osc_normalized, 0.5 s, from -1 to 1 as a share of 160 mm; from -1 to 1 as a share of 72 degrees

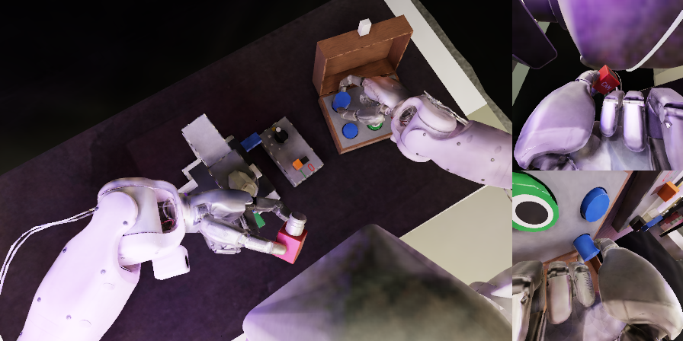R 434 -322 52, 38 47 -80, -72 69 7, 33, tips -57 -74 198, -52 -113 197, -28 -76 100, -9 -79 93, 10 -87 83. L 241 -5 349, -92 -38 0, 24 -57 -78, 34, tips -51 75 197, -50 119 198, -23 75 103, -3 77 97, 16 85 87. Camera 247 38 952, 17 -11 -98, -54 -84 0

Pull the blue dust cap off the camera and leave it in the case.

[-0.008, 0.000, -0.014, 0.000, 0.004, 0.000, -0.11, -0.021, 0.052, 0.012, -0.022, -0.048, 0.012, 0.000, 0.000, 0.000, 0.000, 0.000, 0.000, 0.000, 0.000, 0.000, 0.000, 0.000, 0.000, 0.000, 0.000, 0.000, 0.59, 0.000, 0.000, 0.000, 0.000, 0.000, 0.000, 0.000, 0.000, 0.000, 0.000, 0.000, 0.000, 0.000, 0.000, 0.000]
